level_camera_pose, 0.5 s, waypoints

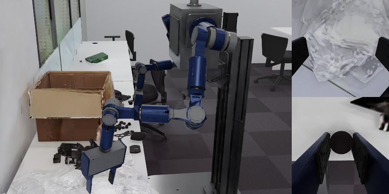R -70 853 1987, -17 99 -1, -6 0 100, 26. L -169 740 1083, -17 96 21, 78 1 62, 86. Base. Camera 867, 0 34 94, 100 0 0
R482713747483599499494500600026 L458685521483596521578501562086 B500500500

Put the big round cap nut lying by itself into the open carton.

R482709746482598498493501600019 L458685521482596521578501562086
